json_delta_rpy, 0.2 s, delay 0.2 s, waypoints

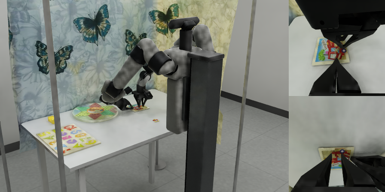R 433 -91 31, 0 1 -100, 17 99 1, 25. L 462 -39 16, -14 -82 -55, -98 21 -6, 0. Camera -1113 1165 818, 72 -60 -34, -64 -77 0

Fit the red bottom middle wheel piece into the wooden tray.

{"right": {"position": {"x": 0.5, "y": 10.0, "z": -10.0}, "rotation": {"roll": -0.3, "pitch": 0.4, "yaw": 0.0}, "grip": 0.00}, "left": {"position": {"x": -12.7, "y": 7.0, "z": -20.0}, "rotation": {"roll": 2.2, "pitch": 2.2, "yaw": 0.1}}}
